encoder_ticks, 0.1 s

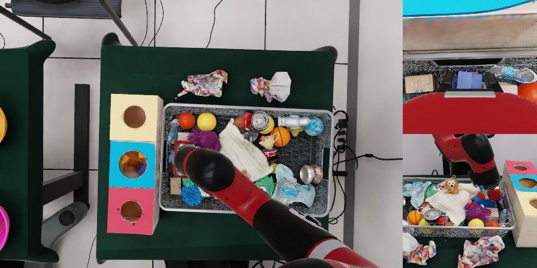R joints -32 -21 24 112 19 8 -25, 595 108 59, 4 42 -91, 99 -10 0, 45. Camera 675 33 1031, -1 -1 -100, -3 -100 1
1681,1810,2315,3319,2269,2141,1768,45

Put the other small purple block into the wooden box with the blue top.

1681,1810,2315,3318,2269,2140,1767,42
